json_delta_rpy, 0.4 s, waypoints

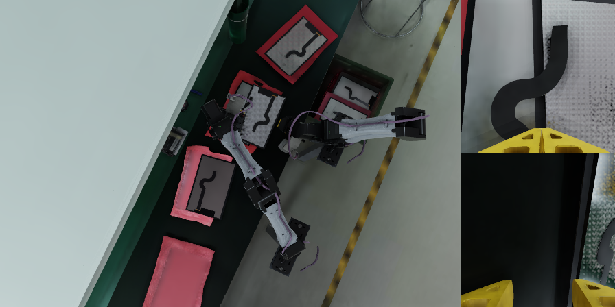R 212 -184 22, 65 0 -76, 76 4 65, 34. L 393 -157 44, -16 -61 -78, -98 0 20, 0. Camera 291 136 1486, 4 -9 -99, -91 -42 0

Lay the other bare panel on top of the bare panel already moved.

{"right": {"position": {"x": 14.2, "y": 3.5, "z": 18.2}, "rotation": {"roll": 1.6, "pitch": -3.5, "yaw": -1.2}}, "left": {"position": {"x": 0.0, "y": -1.0, "z": -25.1}, "rotation": {"roll": 2.5, "pitch": 0.3, "yaw": -0.1}}}
